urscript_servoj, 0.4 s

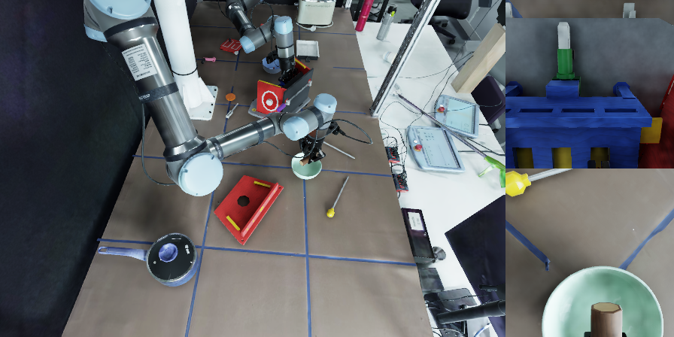R joints 57 -65 86 -83 126 1, 600 -416 100, -1 -1 -100, 66 -75 0, 26. L joints -33 -140 -84 -100 -105 -214, 519 -2 134, 21 -16 -96, 60 80 0, 8. Camera 404 -1125 1024, -3 57 -82, 100 7 1
servoj([0.9984, -1.1399, 1.4966, -1.4475, 2.1931, 0.0095]) # right
rq_move(179) # right
servoj([-0.5786, -2.4514, -1.4726, -1.7480, -1.8262, -3.7312]) # left
rq_move(233) # left

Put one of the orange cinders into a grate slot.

rq_move(255) # right
servoj([-0.5784, -2.4485, -1.4715, -1.7501, -1.8259, -3.7314]) # left
rq_move(191) # left
